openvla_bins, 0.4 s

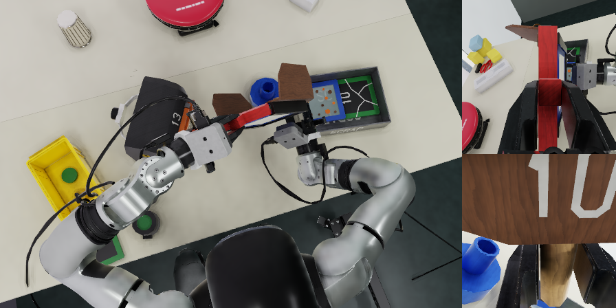R 132 -126 870, -27 -96 6, 77 -25 -60, 22. L 8 -51 674, 77 -45 45, 42 89 19, 17. Camera 955, 0 -24 -97

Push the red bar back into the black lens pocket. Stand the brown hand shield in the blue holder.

127 128 128 128 128 128 0 128 125 131 114 138 138 0
